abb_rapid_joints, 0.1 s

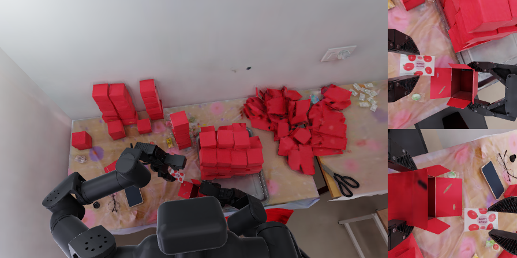R joints 19 -28 30 -145 35 61 61, 251 -36 86, 19 58 -79, 95 -32 0, 74. L joints -49 46 -65 -131 -14 58 -84, 332 70 162, -11 -32 -94, -95 30 1, 39. Camera 32 -22 1245, 43 0 -90, -4 -100 -2
T_ROB_R: MoveAbsJ [18.9,-27.9,30.1,-145.5,35.2,60.8,60.5], vmax, fine, tool0;
T_ROB_R: g_MoveTo 74.2;
T_ROB_L: MoveAbsJ [-49.0,45.5,-64.7,-131.2,-14.5,57.6,-83.6], vmax, fine, tool0;
T_ROB_L: g_MoveTo 38.8;

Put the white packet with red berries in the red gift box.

T_ROB_R: g_MoveTo 33.0;
T_ROB_L: MoveAbsJ [-54.7,40.7,-76.2,-140.7,-23.4,73.3,-87.5], vmax, fine, tool0;
T_ROB_L: g_MoveTo 0.0;
